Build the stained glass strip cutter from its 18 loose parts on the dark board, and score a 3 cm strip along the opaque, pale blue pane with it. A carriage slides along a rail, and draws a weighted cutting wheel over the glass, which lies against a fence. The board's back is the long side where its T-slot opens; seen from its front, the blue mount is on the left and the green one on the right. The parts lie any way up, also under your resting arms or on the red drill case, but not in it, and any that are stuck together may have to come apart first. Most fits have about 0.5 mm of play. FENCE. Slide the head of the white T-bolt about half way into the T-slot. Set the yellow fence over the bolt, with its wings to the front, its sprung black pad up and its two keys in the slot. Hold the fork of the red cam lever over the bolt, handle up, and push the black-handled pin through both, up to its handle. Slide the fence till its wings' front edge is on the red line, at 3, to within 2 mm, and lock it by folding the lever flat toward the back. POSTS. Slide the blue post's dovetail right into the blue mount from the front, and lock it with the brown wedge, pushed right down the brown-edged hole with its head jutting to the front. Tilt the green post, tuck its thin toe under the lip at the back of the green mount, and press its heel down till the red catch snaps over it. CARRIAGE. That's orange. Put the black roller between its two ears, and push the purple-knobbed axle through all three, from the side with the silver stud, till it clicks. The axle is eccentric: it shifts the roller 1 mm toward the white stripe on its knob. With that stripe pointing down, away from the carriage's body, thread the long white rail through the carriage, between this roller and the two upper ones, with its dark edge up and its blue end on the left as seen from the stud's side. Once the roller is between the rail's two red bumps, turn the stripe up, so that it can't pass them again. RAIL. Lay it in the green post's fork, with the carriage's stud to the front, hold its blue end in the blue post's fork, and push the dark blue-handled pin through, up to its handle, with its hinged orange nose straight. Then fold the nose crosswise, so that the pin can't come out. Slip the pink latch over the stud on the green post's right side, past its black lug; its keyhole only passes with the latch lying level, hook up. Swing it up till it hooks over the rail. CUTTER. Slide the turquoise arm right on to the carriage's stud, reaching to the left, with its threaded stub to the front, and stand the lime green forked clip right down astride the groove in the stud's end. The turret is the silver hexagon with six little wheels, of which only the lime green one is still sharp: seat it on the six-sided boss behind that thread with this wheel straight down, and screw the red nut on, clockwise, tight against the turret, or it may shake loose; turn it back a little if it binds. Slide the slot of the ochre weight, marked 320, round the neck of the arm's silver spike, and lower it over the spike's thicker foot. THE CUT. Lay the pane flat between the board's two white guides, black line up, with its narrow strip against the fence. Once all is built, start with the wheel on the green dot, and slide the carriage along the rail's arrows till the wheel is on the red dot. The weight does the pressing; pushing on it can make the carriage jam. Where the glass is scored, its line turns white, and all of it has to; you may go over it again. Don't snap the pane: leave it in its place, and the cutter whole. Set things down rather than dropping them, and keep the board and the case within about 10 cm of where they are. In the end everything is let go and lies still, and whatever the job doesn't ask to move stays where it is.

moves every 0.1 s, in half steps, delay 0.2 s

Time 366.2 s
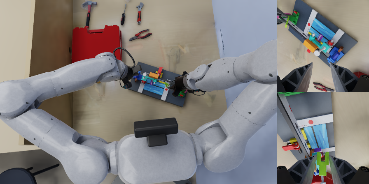C573 R539725331452587515455491411019e586596299 L496708341542588524415547477029e408627284

R458472539518470513490 L505490507471480492500
R475482523511482510490 L512494504471480492500
R491494507503496505490 L514496502471480494500
R496498497 L520500501472480496500
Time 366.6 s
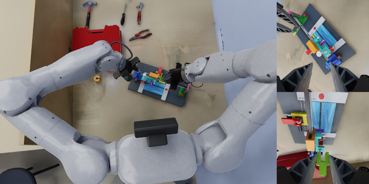C573 R531720339442580515474499403019e586597300 L497705342546588511423545455029e410626287

L524502501472478496500
L530506500473478494500
L534508501472476496500
L539514497472476498500
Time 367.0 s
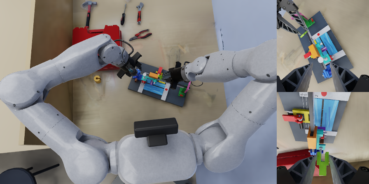C573 R531719340441580515475500403019e586597300 L501705342549587500434537435029e414627292

L543514496474476496500
L545516494474476496500
L547518495474476498500
L547518497476478499500
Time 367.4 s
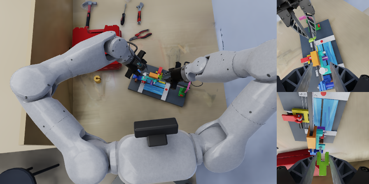C573 R531719339441579515475500403019e586598300 L509707342553585493449524417029e420630297

L541514496480482499500
L531512496484484500500
L519506497490492499500
L515506496492494499500
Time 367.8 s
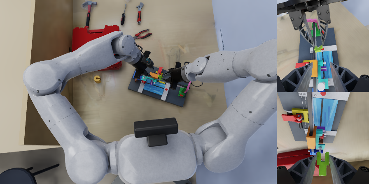C573 R531719339441579515475500403019e586598300 L518709342555582488464511407029e425633302

L517506496492492499500
L517506496492494499500
L513504496492494499500
L513504496492494501500
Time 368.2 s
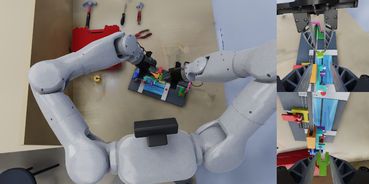C573 R530719339441579515475500403019e586598300 L521711341557581487470506405029e427635303

L514506498492494501500
L514506498494494499500
L508504497
L503502494
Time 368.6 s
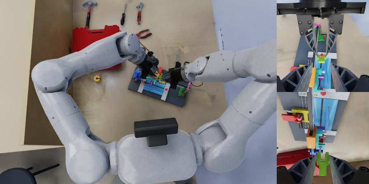C573 R530719339441579515475500403019e586598300 L524711341558580485475500403029e428636305

L501500496
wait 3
L507508495
L511512495
L511514495
